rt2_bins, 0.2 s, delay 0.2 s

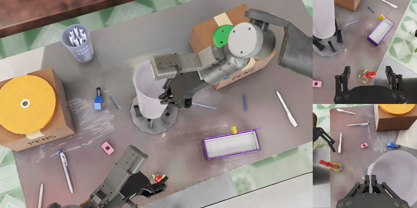R 333 -39 285, 2 64 -76, 100 -6 -2, 5. L 195 37 220, 28 -68 -67, -85 -50 15, 71. Camera 117 51 1045, 27 -9 -96, -32 -95 0

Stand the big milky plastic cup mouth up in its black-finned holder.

0 128 129 127 122 122 133 255 124 127 127 131 125 124 0
